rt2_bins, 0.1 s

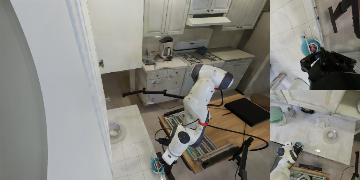R 354 186 71, 18 -6 -98, -91 37 -19, 4. Camera 693 495 1043, -29 -74 -60, -93 36 0

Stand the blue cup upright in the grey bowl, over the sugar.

0 137 113 132 127 127 125 254
